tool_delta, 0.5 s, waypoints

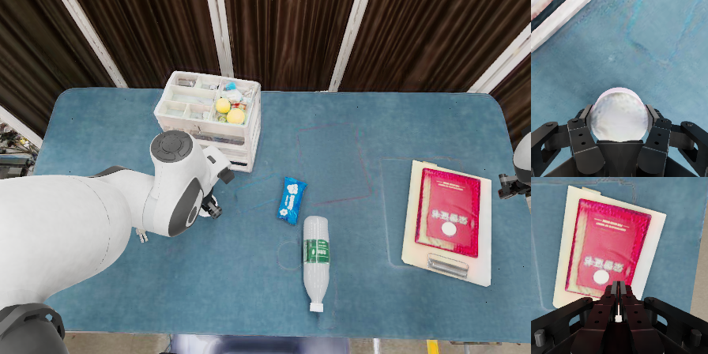R 531 675 234, 0 100 0, 100 0 -2, 1. L -158 810 250, 0 100 0, 69 0 -72, 56. Camera 864, 0 93 37, 100 0 0

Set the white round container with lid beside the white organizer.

R500500500501500501499 L502501521500500499460
